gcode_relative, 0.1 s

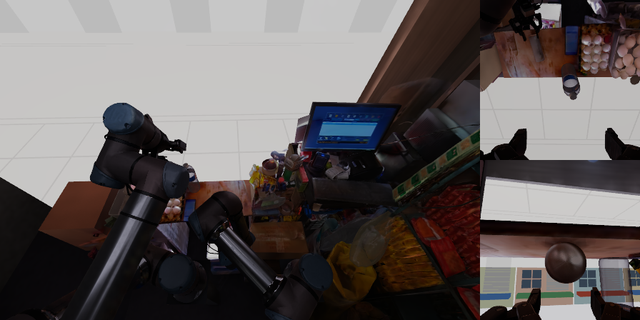R 389 143 66, 96 19 -21, -20 98 0, 60. L 380 293 614, 48 -2 -88, 0 100 -2, 87. Camera -118 37 1161, 64 -2 -77, -2 -100 1

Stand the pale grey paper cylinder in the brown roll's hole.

T1 G91 G1 X0.8 Y-0.1 Z-4.7 A0.0 B0.0 C0.0 S59.9
T2 G91 G1 X0.0 Y0.0 Z0.0 A0.0 B0.0 C0.0 S87.4
